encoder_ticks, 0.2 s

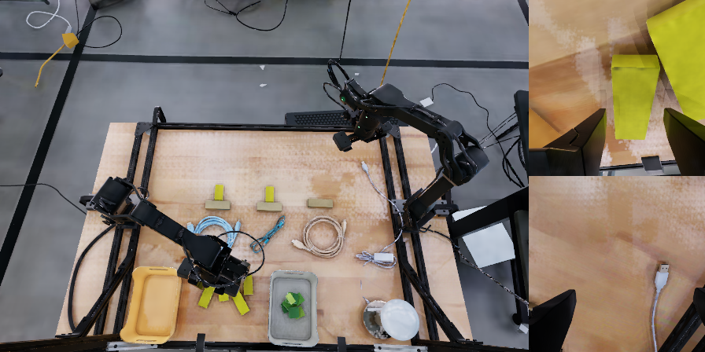R joints -51 93 73 -69 1 14, 227 -284 138, 1 0 -100, 44 -90 1, 80. L joints -24 114 69 -44 24 -98, -219 173 29, -38 14 -91, -30 -95 -3, 36. Camera -298 11 1043, 41 0 -91, 2 -100 1
1470,3102,2881,1260,2055,2207,80,1769,3346,2838,1551,2317,933,36

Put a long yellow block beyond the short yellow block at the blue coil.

1470,3102,2881,1260,2055,2207,80,1761,3360,2829,1575,2318,925,36
